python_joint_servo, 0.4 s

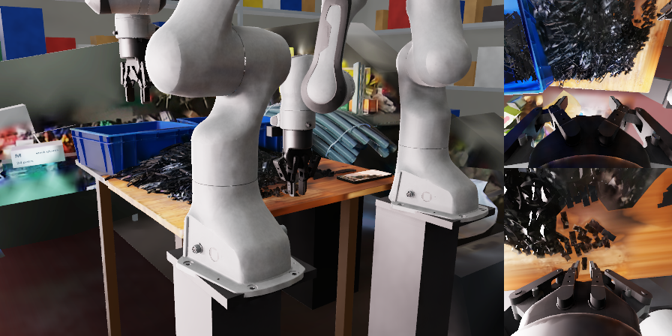R joints 54 2 -10 -172 11 174 -6, 222 -78 23, -2 0 -100, -12 -99 0, 22. L joints 6 -2 -11 -128 0 126 36, 516 225 243, 0 0 -100, -100 -6 0, 85. Camera -635 662 337, 80 -56 -23, -57 -82 0
right.servo_j([0.936, 0.043, -0.167, -3.004, 0.199, 3.031, -0.097])
right.gripper.move(0.022)
left.servo_j([0.104, -0.027, -0.197, -2.235, -0.006, 2.205, 0.629])
left.gripper.move(0.085)

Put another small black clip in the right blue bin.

right.servo_j([0.935, 0.045, -0.164, -3.001, 0.203, 3.030, -0.105])
right.gripper.move(0.000)
